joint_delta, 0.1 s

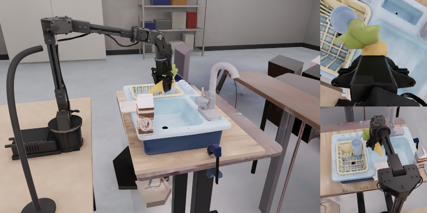R joints 1 -1 10 2 74 -26, 313 4 112, 10 3 -99, 43 -90 1, 28. Camera 108 -716 384, 24 88 -42, 97 -26 1

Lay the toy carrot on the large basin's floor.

R406543522507457425494
